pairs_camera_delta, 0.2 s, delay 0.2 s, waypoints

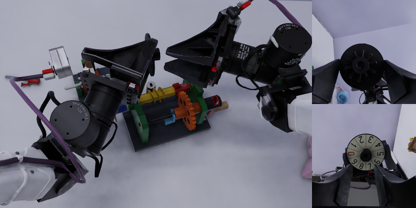R 31 -83 555, -95 -30 9, -6 46 89, 37. L -18 -87 560, 34 -89 30, 10 -29 -95, 75. Camera 706, 5 -47 -88

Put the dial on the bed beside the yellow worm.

R: position x=-9 y=-4 z=+5 rotation rx=-0.2 ry=+1.4 rz=+0.9 grip=-1 | L: position x=+0 y=+0 z=+0 rotation rx=-0.3 ry=+0.4 rz=-0.3 grip=-41
